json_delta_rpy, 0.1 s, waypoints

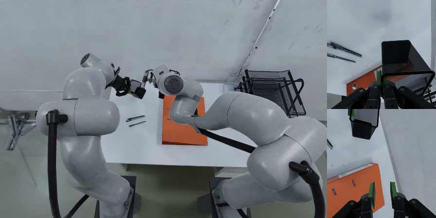R 499 66 299, 56 15 -82, 82 -23 52, 31. L 539 260 163, 2 -49 -87, 87 -42 26, 3. Camera -94 47 1144, 47 1 -88, 2 -100 0

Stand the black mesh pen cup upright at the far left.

{"right": {"position": {"x": -17.1, "y": -17.0, "z": 6.4}, "rotation": {"roll": -0.4, "pitch": -0.2, "yaw": -0.2}, "grip": 0.34}, "left": {"position": {"x": 35.4, "y": 84.8, "z": -48.7}, "rotation": {"roll": 13.3, "pitch": 6.4, "yaw": 1.4}, "grip": 0.00}}
